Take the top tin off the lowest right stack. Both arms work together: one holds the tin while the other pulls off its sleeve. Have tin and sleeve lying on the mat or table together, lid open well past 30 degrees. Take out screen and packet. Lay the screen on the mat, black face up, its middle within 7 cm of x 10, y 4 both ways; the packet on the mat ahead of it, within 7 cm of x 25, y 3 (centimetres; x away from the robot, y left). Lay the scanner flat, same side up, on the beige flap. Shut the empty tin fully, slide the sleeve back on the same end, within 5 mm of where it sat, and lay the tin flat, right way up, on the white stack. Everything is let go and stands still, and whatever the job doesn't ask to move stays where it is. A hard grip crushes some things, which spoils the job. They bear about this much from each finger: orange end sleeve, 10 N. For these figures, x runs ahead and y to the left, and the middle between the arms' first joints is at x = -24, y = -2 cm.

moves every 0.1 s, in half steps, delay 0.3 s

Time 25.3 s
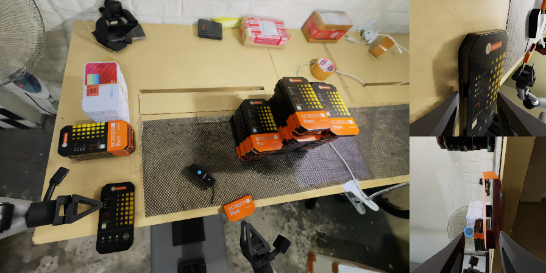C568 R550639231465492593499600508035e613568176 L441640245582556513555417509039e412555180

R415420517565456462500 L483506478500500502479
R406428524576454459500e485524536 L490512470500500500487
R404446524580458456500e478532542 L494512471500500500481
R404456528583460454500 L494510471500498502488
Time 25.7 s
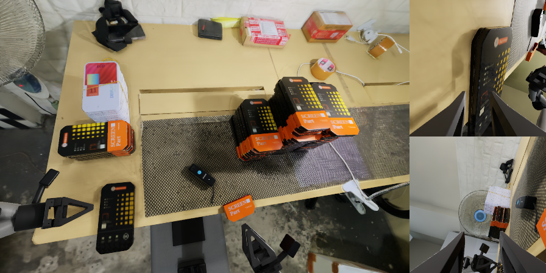C568 R538619232444473578509592537035e615564181 L436641242581557513556418510020e411552180

R405472530585466453500 L494504485
R410484529585470453500 L493504493
R414498525585474455495 L492504501
R415506521587476455495 L492504501
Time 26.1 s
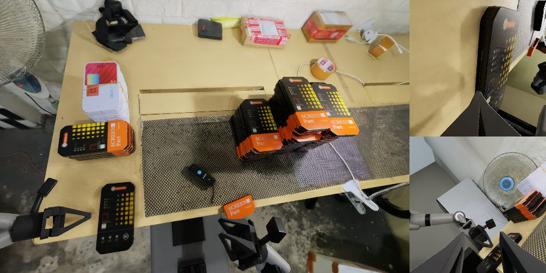C568 R518610235414464537514551585035e611569188 L436642237582556513555417510000e410550178

R420520522588480457467 L492504501
R421524520588482459470 L492504501
R423532518590482463485 L494502501
R421536516591482466500 L496500499
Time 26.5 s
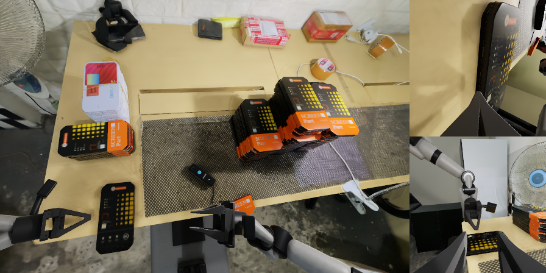C568 R501612238401484502504487599016e606576196 L436642237581557513556418510000e410550178

R423548518591480470500
R423554516591476470500
R427562519588472471500
R429568517586466471500
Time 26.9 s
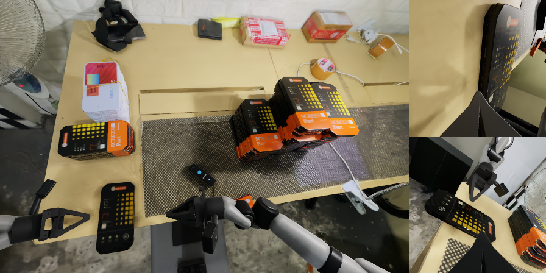C568 R486622240402517488479432570000e596584199 L435642237581558513557418510000e410550178

R433568516578464472500
R432560509572462475500
R459532503538478487500
R486506500508492497500
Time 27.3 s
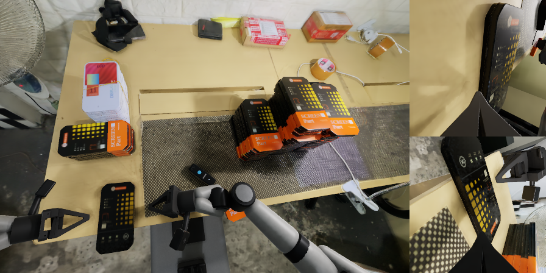C568 R473637245413548487451413511000e582591204 L435642237581558513557418510000e410550178

hold
R503502496e497504496
R503502496e497504496
R501502496
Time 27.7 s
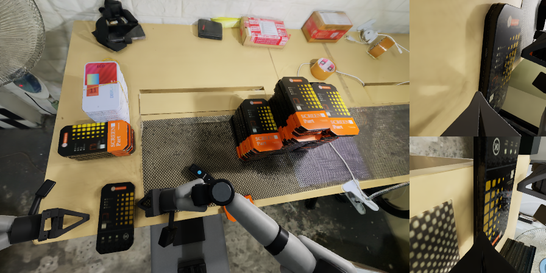C568 R467641245417555489446416491000e575592207 L435642237581558513557418510000e410550178

R497502492
R497502492
R499502494
hold
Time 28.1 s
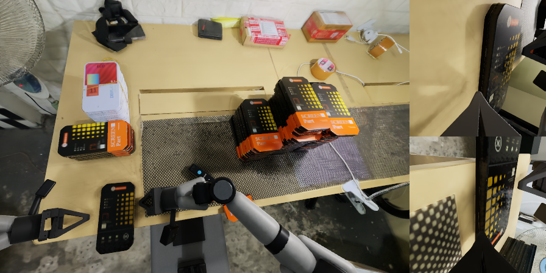C568 R468641246417555488446416491000e575592207 L435642237581558513557418510000e410550178

hold
hold
hold
R497508492500502500514 L506504503500502500500
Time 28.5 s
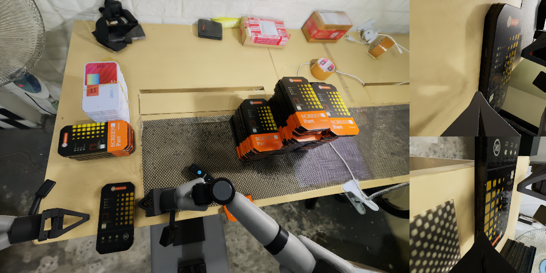C568 R468641245417555487446416491000e575593207 L435642237581558513557418510000e410550178

R492514485500504500507 L512510504500504500500
R489518476500506500507 L518512504
R488516480502508500500 L520508505498504498500
R493516491 L518510502
R496512499 L522510503500504498500
R498510502 L522510499
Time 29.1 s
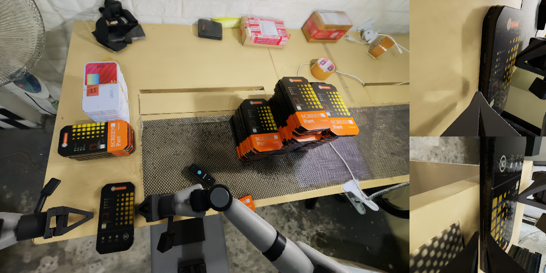C568 R466645241417555489445417494007e574594204 L437644238581558512557418508000e411552178

R500508502 L523506497
R502508502 L522502499
R504508503 L527500497
R504508503 L523500497
